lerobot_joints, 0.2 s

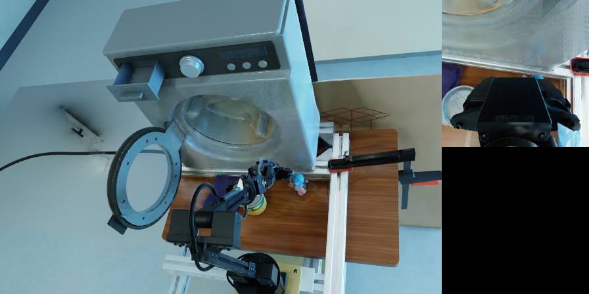R joints 2 -12 61 -9 2 2, 255 6 112, 61 1 -79, 14 -99 9, 49. Camera -198 -252 919, 50 40 -76, 23 -92 -33
{"j1.pos": 2.4, "j2.pos": -11.9, "j3.pos": 61.4, "j4.pos": -9.4, "j5.pos": 1.9, "j6.pos": 1.8, "grip.pos": 98}

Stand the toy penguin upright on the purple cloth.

{"j1.pos": 2.4, "j2.pos": -11.8, "j3.pos": 61.4, "j4.pos": -9.2, "j5.pos": 1.9, "j6.pos": 1.6, "grip.pos": 100}
